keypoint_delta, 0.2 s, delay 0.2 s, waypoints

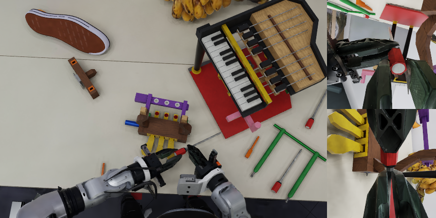R 70 843 165, -51 37 78, 7 -88 47, 4. L 35 833 150, 84 30 45, -51 19 84, 16. Camera 933, 0 95 31, 100 0 0

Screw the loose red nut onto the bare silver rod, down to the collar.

R500501500500496502500503497 L499501501491505513509498482
